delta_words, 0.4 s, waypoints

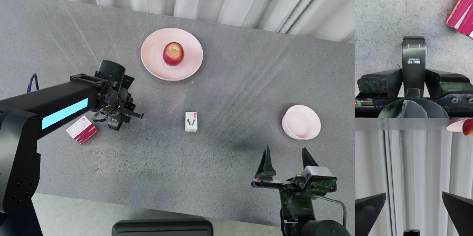R 277 484 94, 7 14 99, -100 -3 7, 85. L -142 675 253, 5 98 19, -94 -1 34, 33. Camera 715, 6 94 33, 100 -6 0

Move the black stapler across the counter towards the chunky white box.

R right 0 L right 40 down 4 near 43 cw 27 tipright 1 close 7
